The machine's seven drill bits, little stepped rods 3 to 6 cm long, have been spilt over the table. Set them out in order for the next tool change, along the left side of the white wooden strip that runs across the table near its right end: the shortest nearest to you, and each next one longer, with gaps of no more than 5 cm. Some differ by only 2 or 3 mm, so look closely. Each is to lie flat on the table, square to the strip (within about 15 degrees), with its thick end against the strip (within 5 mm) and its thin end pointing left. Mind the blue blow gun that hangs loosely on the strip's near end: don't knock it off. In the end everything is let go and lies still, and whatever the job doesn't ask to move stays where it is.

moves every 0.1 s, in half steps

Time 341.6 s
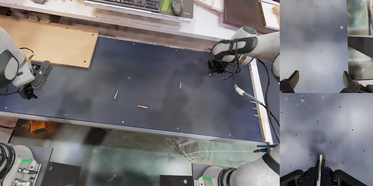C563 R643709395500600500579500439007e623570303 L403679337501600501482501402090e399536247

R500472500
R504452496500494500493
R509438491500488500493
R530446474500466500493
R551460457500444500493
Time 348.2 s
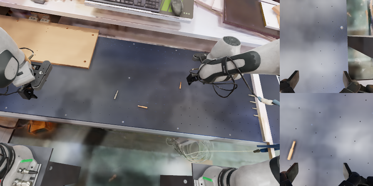C563 R607699366501600501599499510089e615550284 L403679337501600501482501402090e399536247

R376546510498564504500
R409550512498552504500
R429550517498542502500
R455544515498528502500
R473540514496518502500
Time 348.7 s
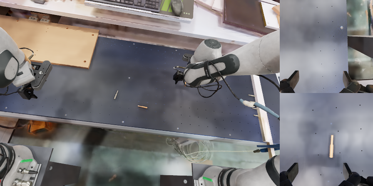C563 R589705367501600502598500478089e606553288 L403679337501600501482501402090e399536247

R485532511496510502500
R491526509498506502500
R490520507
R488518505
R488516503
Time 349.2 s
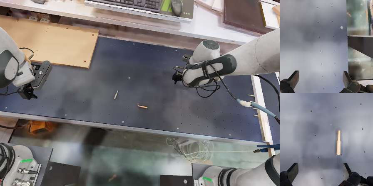C563 R589707367501600502597500476089e605555290 L403679337501600501482501402090e399536247

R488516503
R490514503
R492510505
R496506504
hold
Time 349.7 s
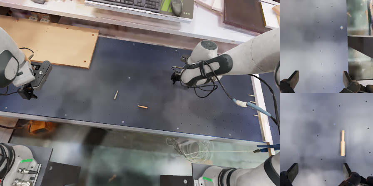C563 R587709368500600501597500475089e604556292 L403679337501600501482501402090e399536247

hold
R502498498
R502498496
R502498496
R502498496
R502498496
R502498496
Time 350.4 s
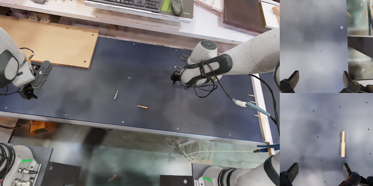C563 R587709368500600501597500475089e604557292 L403679337501600501482501402090e399536247

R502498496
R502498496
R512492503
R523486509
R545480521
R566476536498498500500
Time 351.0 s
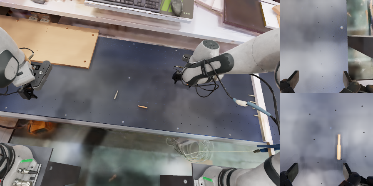C563 R591709370500600501597501475089e606557292 L403679337501600501482501402090e399536247

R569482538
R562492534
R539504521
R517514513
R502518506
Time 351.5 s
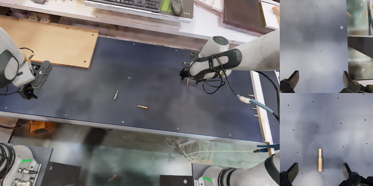C563 R601707374500600501597500476089e609557293 L403679337501600501482501402090e399536247

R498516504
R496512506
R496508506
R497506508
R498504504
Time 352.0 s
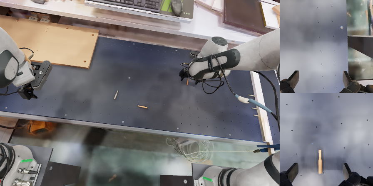C563 R601709375500600501597500476089e609558294 L403679337501600501482501402090e399536247

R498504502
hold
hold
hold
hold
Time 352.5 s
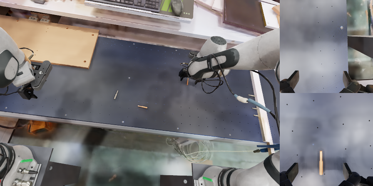C563 R600709375500600500597500476089e609559294 L403679337501600501482501402090e399536247

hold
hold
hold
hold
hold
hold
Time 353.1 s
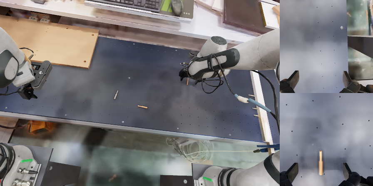C563 R600709375500600500597500476089e610559294 L403679337501600501482501402090e399536247

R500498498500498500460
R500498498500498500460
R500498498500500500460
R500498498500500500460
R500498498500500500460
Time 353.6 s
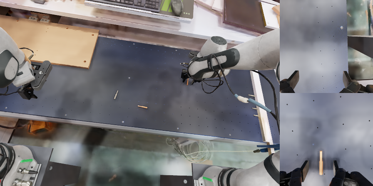C563 R600709375499600500597500476048e610559294 L403679337501600501482501402090e399536247

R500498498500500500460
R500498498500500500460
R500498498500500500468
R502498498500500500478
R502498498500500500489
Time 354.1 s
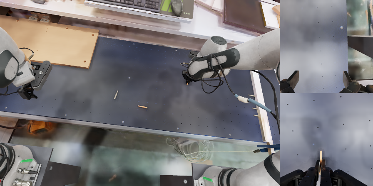C563 R600709375499600500597501476007e610559294 L403679337501600501482501402090e399536247

R502498498500500500493
R500498498500500500493
R500486498500500500493
R500474498
R506454498500496500493
R510436497502494500493
R538438496502482500493
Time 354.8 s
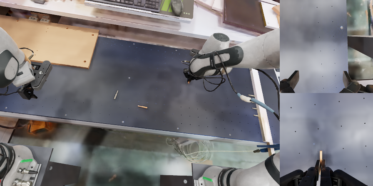C563 R601704376500600500598500479007e611556292 L403679337501600501482501402090e399536247

R563448490500470500493
R605468483500452500493
R635484481500438500493
R659496479500428500493
R671498481500422498493
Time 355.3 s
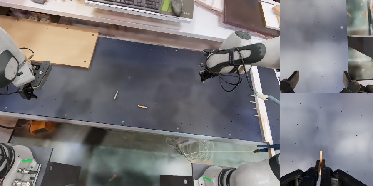C563 R624699374499600500599501513007e620553287 L403679337501600501482501402090e399536247

R673498483502420498493
R671498487502418498493
R668498491502418498493
R668500497500418498493
R669504503500418500493
